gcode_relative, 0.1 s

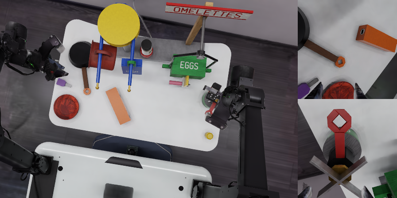R 345 -312 154, 3 -2 -100, 33 94 0, 53. L 356 263 161, -5 -58 -81, -55 -66 51, 35. Camera 262 -67 999, 5 1 -100, 16 -99 0

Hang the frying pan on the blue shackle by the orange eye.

T1 G91 G1 X0.0 Y0.0 Z0.0 A0.0 B0.0 C0.0 S51.5
T2 G91 G1 X-5.5 Y3.3 Z-9.2 A2.6 B-4.4 C-8.6 S36.1
